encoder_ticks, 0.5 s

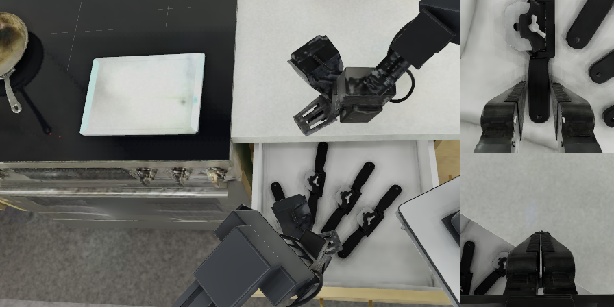R joints 22 21 53 47 -20 -36, 329 -217 81, 51 -7 -86, 8 -99 13, 0. L joints -77 68 12 74 19 -140, 135 -60 -131, 29 -2 -96, -12 -99 -1, 26. Camera 2 3 850, 39 -2 -92, -42 -90 -16
2298,2292,2648,2584,1816,1642,0,1169,2820,2184,2889,2267,452,26

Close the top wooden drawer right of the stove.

2298,2292,2648,2584,1816,1642,0,1167,2764,2225,2845,2272,496,34
